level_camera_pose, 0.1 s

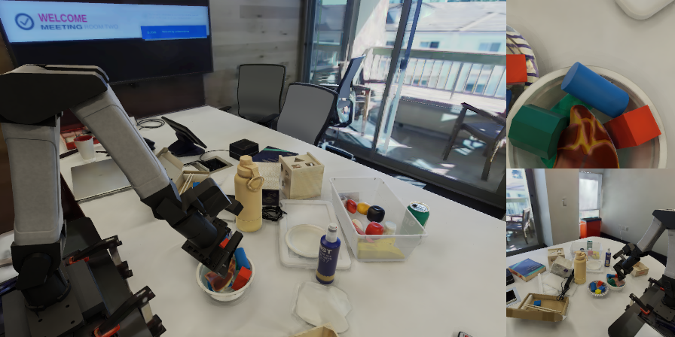R -102 522 483, 36 86 36, 75 -3 -66, 73. Camera 633, 0 46 89, 100 1 0
R475631371536586536575497434073

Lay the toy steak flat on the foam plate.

R474635374535585539577498436074
